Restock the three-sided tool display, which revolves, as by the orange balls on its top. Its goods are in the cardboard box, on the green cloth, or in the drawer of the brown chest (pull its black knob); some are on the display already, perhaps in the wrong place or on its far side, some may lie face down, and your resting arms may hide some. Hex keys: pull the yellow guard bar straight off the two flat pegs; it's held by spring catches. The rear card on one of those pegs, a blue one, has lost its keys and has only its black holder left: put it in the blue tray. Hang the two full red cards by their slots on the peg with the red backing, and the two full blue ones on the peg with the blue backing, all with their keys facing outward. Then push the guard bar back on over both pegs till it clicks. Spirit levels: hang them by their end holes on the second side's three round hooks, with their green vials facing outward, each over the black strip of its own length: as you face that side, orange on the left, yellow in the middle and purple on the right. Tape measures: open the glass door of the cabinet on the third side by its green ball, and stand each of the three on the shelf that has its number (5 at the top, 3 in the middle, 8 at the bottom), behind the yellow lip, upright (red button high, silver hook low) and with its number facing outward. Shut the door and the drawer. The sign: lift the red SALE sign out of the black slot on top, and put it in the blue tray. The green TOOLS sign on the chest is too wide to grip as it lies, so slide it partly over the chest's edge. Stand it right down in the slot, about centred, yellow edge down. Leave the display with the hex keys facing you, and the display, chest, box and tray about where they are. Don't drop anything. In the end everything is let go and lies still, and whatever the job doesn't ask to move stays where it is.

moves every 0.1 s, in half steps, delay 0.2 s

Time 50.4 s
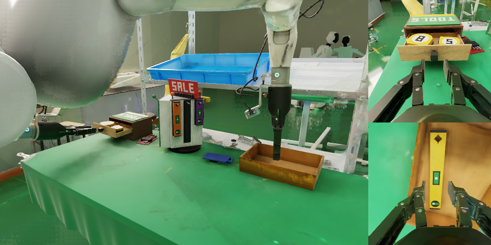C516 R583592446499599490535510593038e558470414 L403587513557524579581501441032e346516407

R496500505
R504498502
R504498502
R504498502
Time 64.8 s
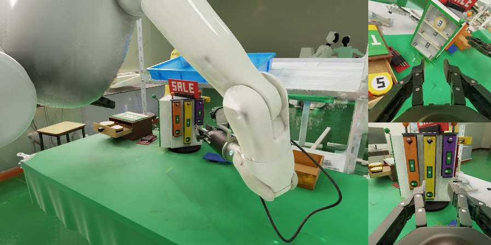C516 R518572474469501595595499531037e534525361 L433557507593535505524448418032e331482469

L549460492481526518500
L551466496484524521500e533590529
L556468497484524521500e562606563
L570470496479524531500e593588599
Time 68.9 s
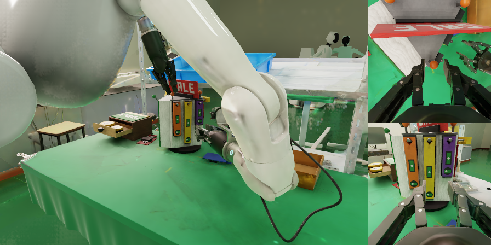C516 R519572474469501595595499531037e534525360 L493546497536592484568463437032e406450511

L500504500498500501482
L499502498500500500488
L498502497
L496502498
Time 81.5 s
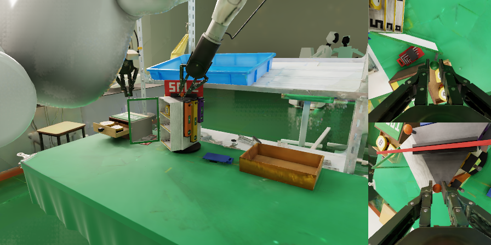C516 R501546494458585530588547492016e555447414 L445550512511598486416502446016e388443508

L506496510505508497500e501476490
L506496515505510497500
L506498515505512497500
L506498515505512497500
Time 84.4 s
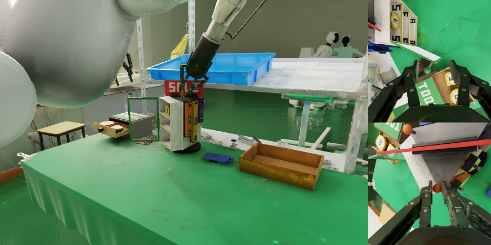C516 R501547494458586530588546492016e555447414 L443537509539589475416523452054e368445502

L518502459475488473500e455544487
L523502464477488472500e460544487
L526502469478488474500
L526502469478488474500
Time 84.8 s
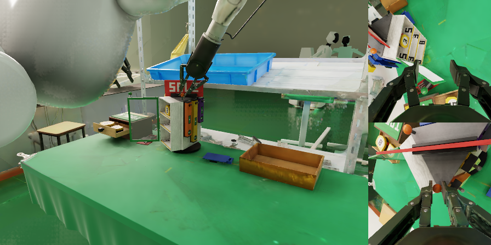C516 R501547494458586530588546492016e555447414 L447537502558573465426531441054e357455499

L529500471477486472500
L529502471477486472500
L530502473477486472500
L531502475477486472500
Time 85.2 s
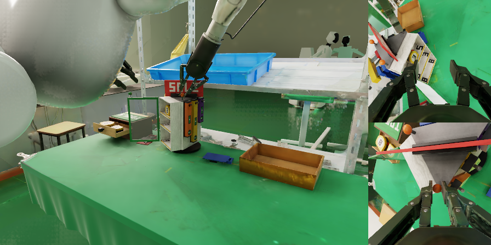C516 R501547494458586530588546492016e555447414 L454537496575554461438536430054e351466497

L531502475478486474500
L533506474478484474500
L534508475476484475500
L535514480476482475500
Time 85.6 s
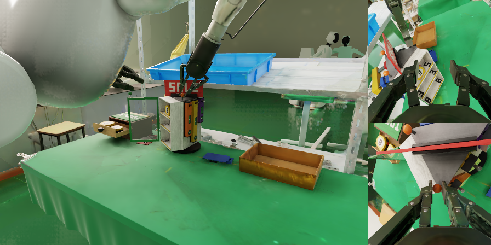C516 R501547494458586530588546492016e555447414 L462536491588531463454537419054e350476495

L537518481479480475500
L533528485478476478500
L534532491479474480500
L529536497479472484500
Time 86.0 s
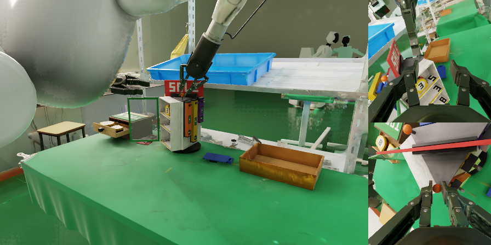C516 R501547494458586530588546492016e555447414 L470540489596509475473532409054e352488495

L524536502480470486500
L517540509481470488500
L516540511481468488500
L512540516482466490500e504578444
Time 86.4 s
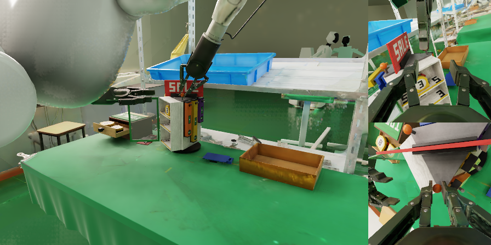C516 R501547494458586530588546492016e555447414 L475548490600497496496522403054e355504490

L509540516482466492500e503574438
L506540515485470495500
L508534509486474496500
L506524510491478496500
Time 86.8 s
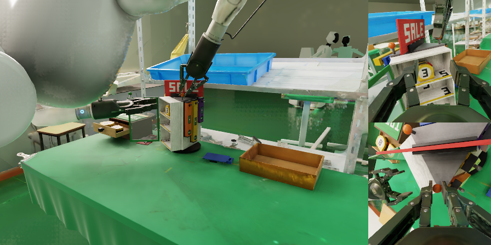C516 R501547494458586530588546492016e555447414 L478556494598492520521512403054e357518480

L502514503494490497500
L500510504495492499500
L500512507495488499500e498518469
L501514502494488497500e499522463
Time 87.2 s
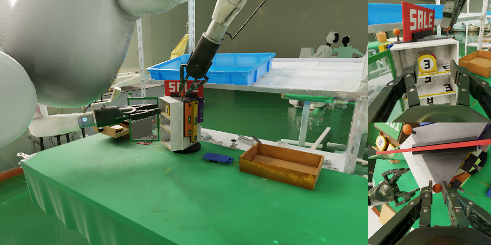C516 R501547494458586530588546492016e555447414 L479560497595492531531507405054e359526474

L500516500495490499500
L502514503496490500500
L501514506496490500500
L501510502495492499500
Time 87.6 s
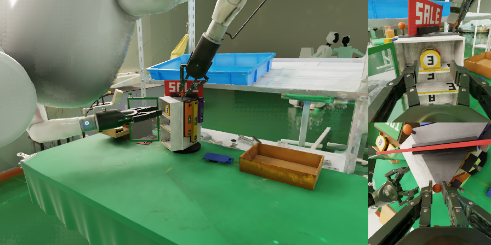C516 R501547494458586530588546492016e555447414 L480562498592492539539503408054e360529469

L499504498
L496502498
L496500500
hold
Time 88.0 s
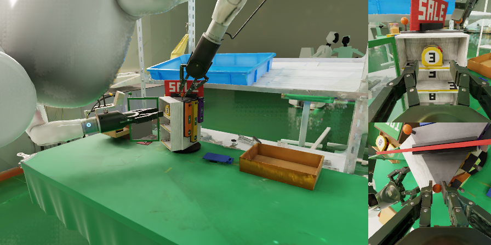C516 R501547494458586530588546492016e555447414 L480564498591492542542500409054e361531466

hold
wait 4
L511496507501502502500
L522492517
L527494519
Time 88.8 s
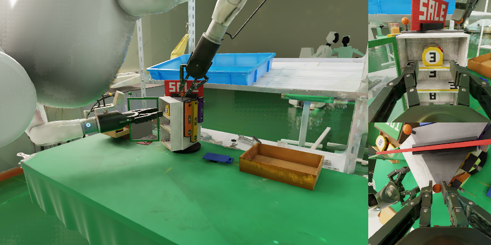C516 R501547494458586530588546492016e555447414 L481563498591493542542501409054e361531467

L525498515
L524500509
L515500505
L514500504
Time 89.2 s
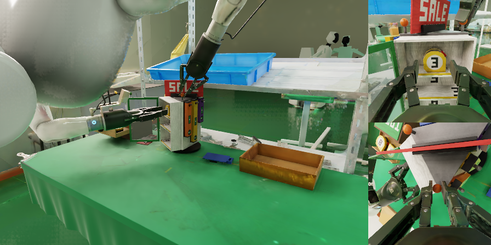C516 R501547494458586530588546492016e555447414 L485563502591493541542501409054e362530469

L516500507
L516498507
L516498507
L516498507
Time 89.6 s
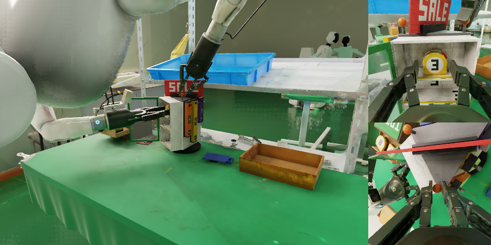C516 R501547494458586530588546492016e555447414 L487563503591493541541501409054e364531470

L512498505
L505500501498500501475
L504500500498500501475
L501500502500500500484
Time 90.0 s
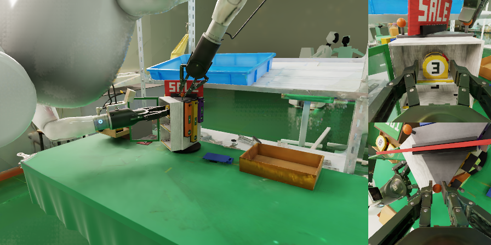C516 R501547494458586530588546492016e555447414 L490563503591493541541501409046e364531470

L501500502500500500487
L501500502501500502487
L501500502500500500487
hold
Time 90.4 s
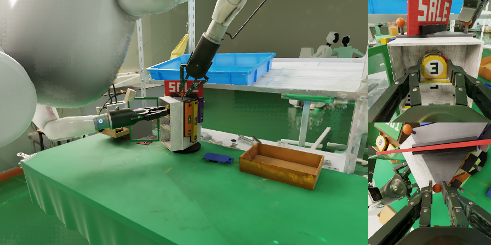C516 R501547494458586530588546492016e555447414 L490563503591494541542501409043e364531471

hold
hold
hold
L502496499
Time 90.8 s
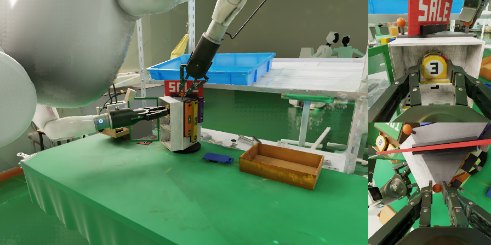C516 R501547494458586530588546492016e555447414 L490563504591493541542501409043e364531471

L502494499
L498490501
L498490501
L499494503
hold
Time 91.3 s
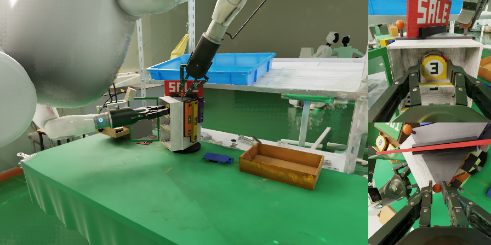C516 R501547494458586530588546492016e555447414 L490561503591494541541501409043e364530471

L489498497
L480498493
L471498487
L468498484
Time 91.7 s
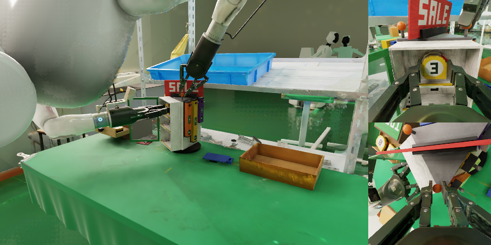C516 R501547494458586530588546492016e555447414 L488561503591494542542501409043e362530471

L461500481
L458500480
L469522483
L481540488
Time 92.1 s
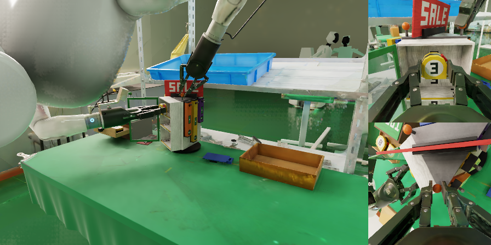C516 R501547494458586530588546492016e555447414 L481561500591494542542501409043e360529469

L491540489
L494528490
L496516493e502512476
L501512495e503512477
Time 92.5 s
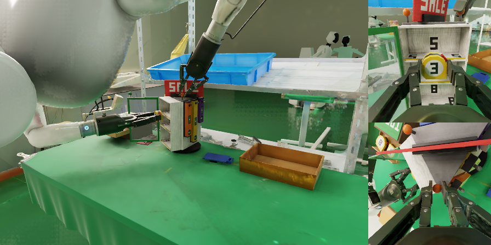C516 R501547494458586530588546492016e555447414 L478569498591494542542501409043e361532465

L505516497
L505516497
L506510499
L506508499
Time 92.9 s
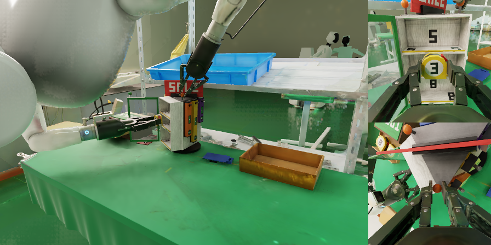C516 R501547494458586530588546492016e555447414 L478573498591494541542501409043e363534462

L507508500
L505508501
L503502498e503506485
L501498497e497502488
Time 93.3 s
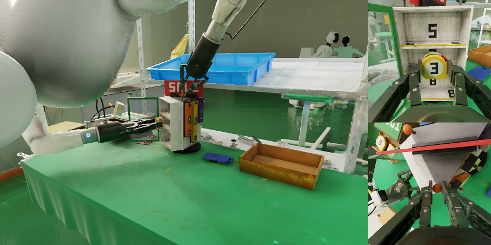C516 R501547494458586530588546492016e555447414 L479575498591494542542501409043e365536460

L500500496
hold
hold
hold
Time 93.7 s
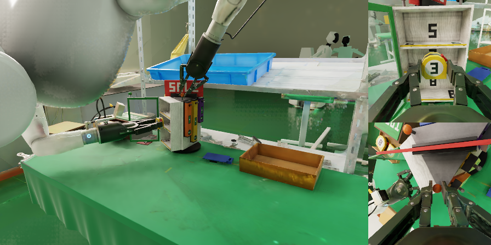C516 R501547494458586530588546492016e555447414 L479575498591493542542501409043e366537459

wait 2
L505500501
L510500501501498502490
L516500504
L520500507498500501490
L525498511
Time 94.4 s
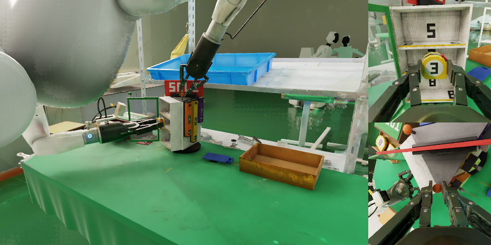C516 R501547494458586530588546492016e555447414 L481575498591494542542501409043e366537460

L525496515
L525498515
L526498513
L517498509
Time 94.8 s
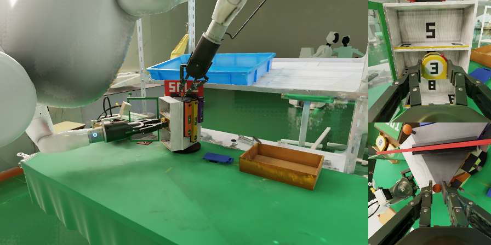C516 R501547494458586530588546492016e555447414 L486575500591495542542501409043e367537461

L514498508
L514500508
L515498510
L513498506
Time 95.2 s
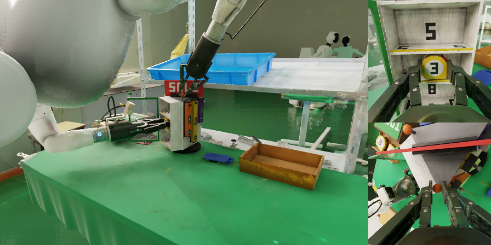C516 R501547494458586530588546492016e555447414 L489575501591495542542501409043e369537462

L507504505
L504510502
L503504501
hold
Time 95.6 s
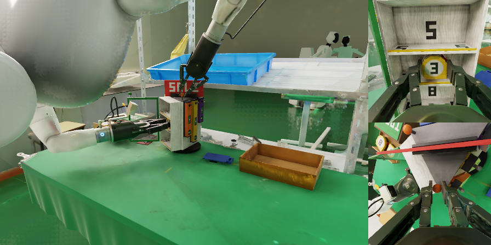C516 R501547494458586530588546492016e555447414 L490577503591495542542501409043e371538462

hold
hold
L503500501500500500514
L503500501500500500509
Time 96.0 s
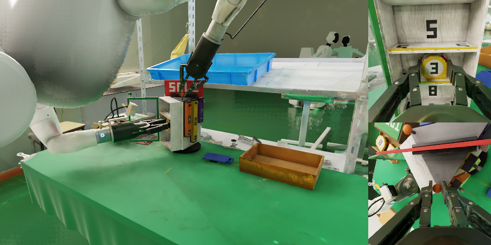C516 R501547494458586530588546492016e555447414 L490577503591495542542501409043e371538462

L500500500500500500506
hold
hold
hold
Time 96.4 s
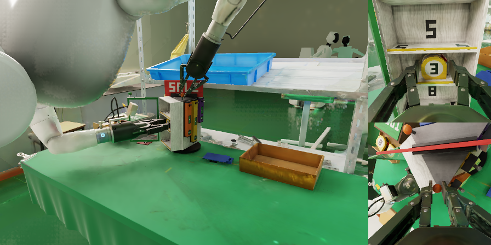C516 R501547494458586530588546492016e555447414 L490577503591495542542501409051e371538461

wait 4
L483500491
L466500485
L448502475
L440500473
L446500476509508507505
L455496482516514511505
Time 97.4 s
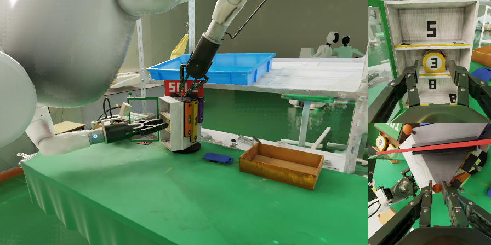C516 R501547494458586530588546492016e555447414 L481576498591495542542501409051e366536461

L458494492521518516500
L464490493523522516500
L465492495524524518500
L465494492524524518500e461448537
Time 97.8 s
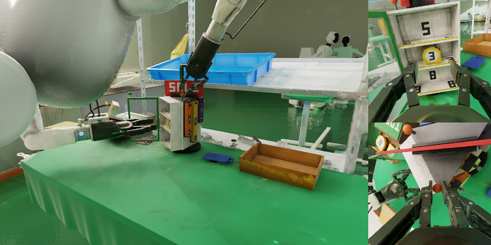C516 R501547494458586530588546492016e555447414 L473575495596499530529517406056e358529466

L464494493526522517500e463448531
L465494495526522517500
L466494494523524516500
L465494495524524518500
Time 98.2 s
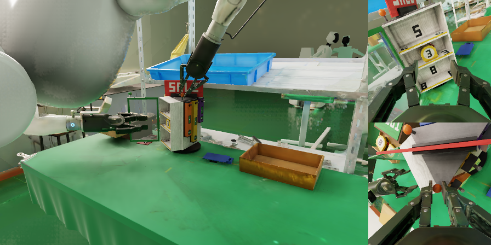C516 R501547494458586530588546492016e555447414 L466573494599507514510537408056e351518474

L465496495524524518500
L465494495523526516500
L465494495523526516500
L465496495524524518500
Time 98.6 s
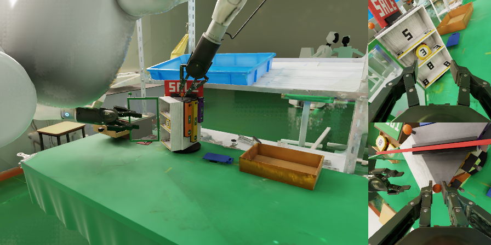C516 R501547494458586530588546492016e555447414 L459572492598518498488552415056e347506481

L466496497523524516500
L463496501523526516500
L464498505523526516500
L464498505523524516500
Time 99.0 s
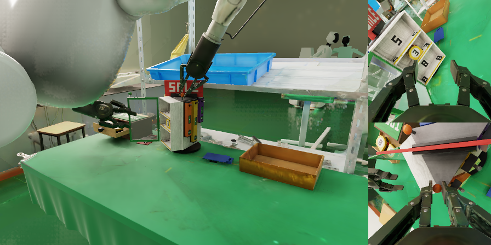C516 R501547494458586530588546492016e555447414 L452571491594531484467562429056e345495486

L465498507524524518500
L465500511524524518500
L469502518526526517500
L471502517525526515500
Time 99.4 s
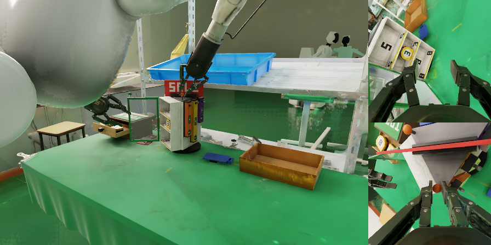C516 R501547494458586530588546492016e555447414 L444571492585546474448567447056e344486488

L473500521525524515500
L472504523524524518500
L477504528524526518500
L481506527523526516500
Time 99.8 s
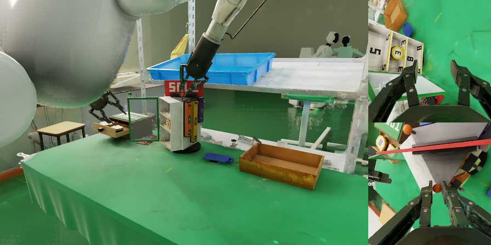C516 R501547494458586530588546492016e555447414 L438572496573561469432566470056e345482490

L484506528523526516500
L485508530522526517500
L489508532522526517500
L489508532522526517500
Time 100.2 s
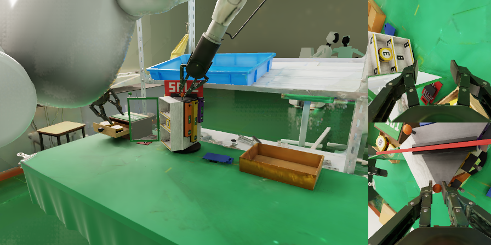C516 R501547494458586530588546492016e555447414 L434573501558575468420560494056e350479495

L489508529521528516500
L489510529521528516500
L489510532522528517500
L489508532520528518500
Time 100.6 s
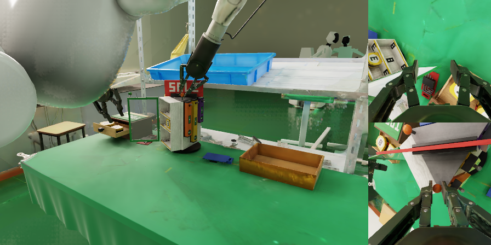C516 R501547494458586530588546492016e555447414 L432575508543585470415549519056e358475501

L489508532520528518500
L488510530519528517500
L486510531517528518500
L487510533518528519500
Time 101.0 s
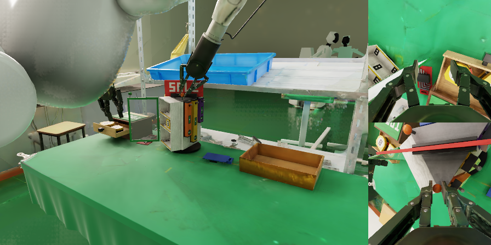C516 R501547494458586530588546492016e555447414 L429577514526594476416534542056e367472507

L490508531516526516500
L492506526513522514500e542470512
L492504521510518513500e536468509
L501500513506510506500
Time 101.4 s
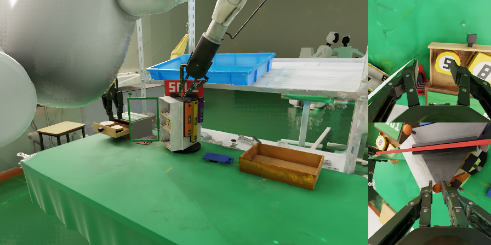C516 R501547494458586530588546492016e555447414 L426579520510598483422518560056e375468510

L500502512505508504500
L495504515509510507500
L497502515510512508500
L498502517507514508500e528478504
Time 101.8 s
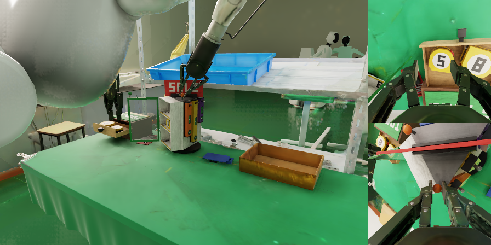C516 R501547494458586530588546492016e555447414 L426580523504599487426512566056e381465511

L497502515506512506500e527478503
L502500511504504502500
L502500503
hold
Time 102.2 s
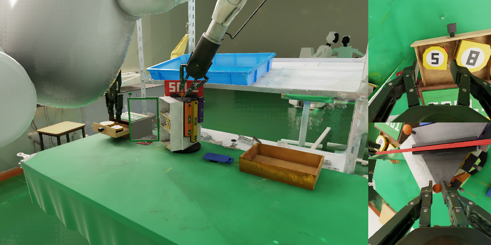C516 R501547494458586530588546492016e555447414 L425580525499600491431506572056e384462512

hold
L501506502500500500505
L498512501500500500505
L495518499
L494518497
